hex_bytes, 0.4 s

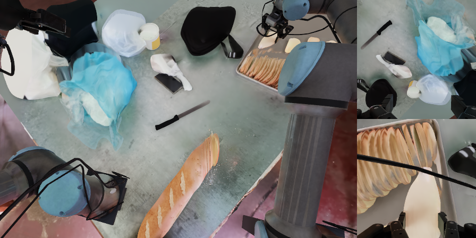R 350 788 721, 0 100 0, -71 0 70, 52. L -358 353 399, 9 89 44, -98 0 20, 88. Camera 892, -11 92 38, 99 11 0

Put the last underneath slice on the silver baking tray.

66E782A397F77F75F565A800800800800800800000
